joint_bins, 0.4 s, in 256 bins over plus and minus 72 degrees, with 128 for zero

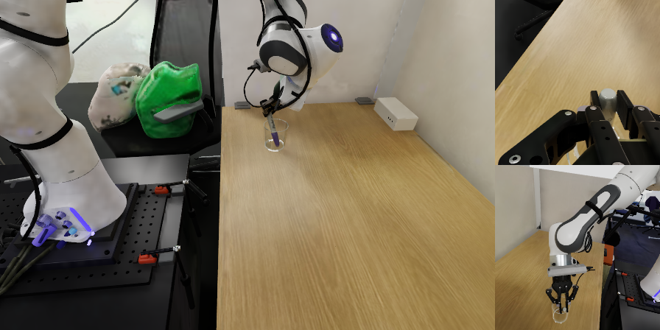R joints 3 28 19 -118 40 131 51, 477 317 119, -29 55 -78, 89 46 0, 23. Camera 338 -456 529, 7 77 -63, 100 -9 -1

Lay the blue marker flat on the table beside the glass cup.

128 122 128 127 127 125 131 0
